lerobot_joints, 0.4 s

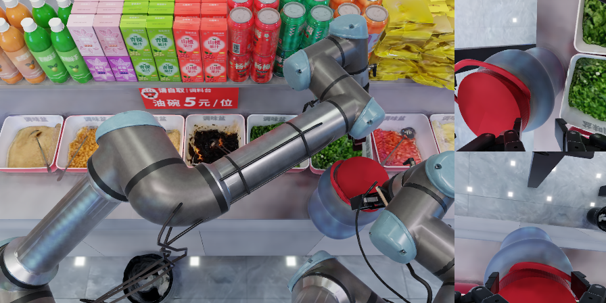R joints 47 -132 142 -107 -82 -49, 283 -388 288, 17 2 -98, -10 99 1, 88. L joints 32 -33 34 -91 -118 28, 454 -368 293, -39 -26 -89, 92 0 -40, 43. Camera 0 -36 1117, 46 0 -89, -1 -100 0
{"right_j1.pos": 46.6, "right_j2.pos": -131.9, "right_j3.pos": 142.5, "right_j4.pos": -107.2, "right_j5.pos": -82.3, "right_j6.pos": -48.7, "right_grip.pos": 100, "left_j1.pos": 31.8, "left_j2.pos": -33.2, "left_j3.pos": 33.5, "left_j4.pos": -91.3, "left_j5.pos": -117.7, "left_j6.pos": 28.5, "left_grip.pos": 50}

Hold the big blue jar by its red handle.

{"right_j1.pos": 47.3, "right_j2.pos": -130.3, "right_j3.pos": 144.5, "right_j4.pos": -110.9, "right_j5.pos": -82.5, "right_j6.pos": -48.0, "right_grip.pos": 100, "left_j1.pos": 31.8, "left_j2.pos": -33.8, "left_j3.pos": 36.6, "left_j4.pos": -94.1, "left_j5.pos": -117.9, "left_j6.pos": 28.5, "left_grip.pos": 31}
